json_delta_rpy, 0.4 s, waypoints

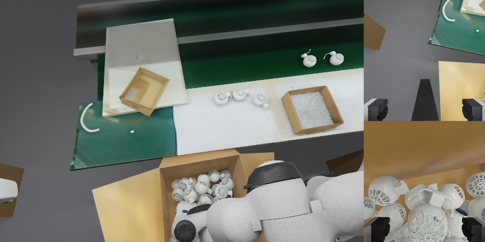R 83 58 -62, 0 3 -100, 89 -45 -1, 77. L 325 470 438, 0 1 -100, -2 -100 -1, 78. Camera 152 35 1006, 34 -13 -93, -36 -93 0

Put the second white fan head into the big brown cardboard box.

{"right": {"position": {"x": -2.5, "y": -11.2, "z": 117.6}, "rotation": {"roll": -1.7, "pitch": 0.1, "yaw": 0.5}}}
